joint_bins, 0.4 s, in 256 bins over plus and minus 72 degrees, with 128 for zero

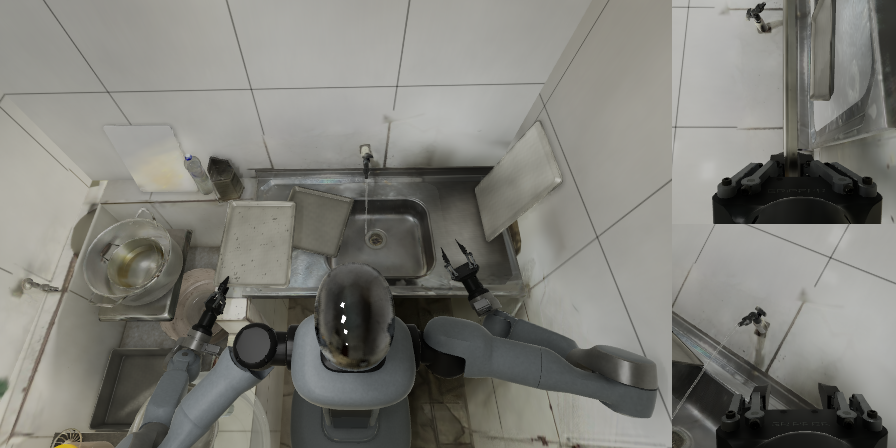R joints -18 -19 -78 126 17 41 40, 366 -334 174, 93 36 2, 30 -82 49, 50. L joints 154 -50 -66 -112 51 -20 -47, 279 414 101, 95 -32 -1, -1 0 -100, 13. Camera -172 15 1266, 50 2 -87, 0 -100 -2

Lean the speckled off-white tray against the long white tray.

132 143 123 128 96 108 143 114 124 124 132 116 134 132 138 0
